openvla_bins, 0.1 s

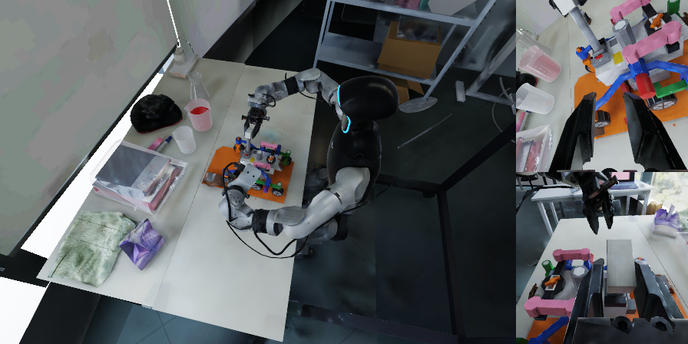R -31 -129 919, -28 89 -36, -96 -24 15, 20. L -51 2 871, 12 -51 85, 78 58 23, 21. Camera 902, 0 -53 -85

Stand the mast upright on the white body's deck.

128 130 128 134 130 127 0 128 128 128 128 128 128 70
